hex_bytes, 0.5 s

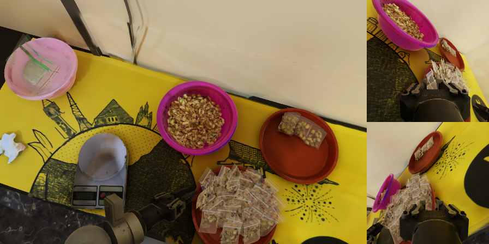R 256 703 -110, -4 54 84, 56 71 -42, 28. L 27 688 31, 74 52 43, 66 -67 -34, 24. Camera 757, 1 95 33, 100 -1 0

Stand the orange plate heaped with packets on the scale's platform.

76483C8C77FF804806BBA71D7848E57FF7FC7FDC2E
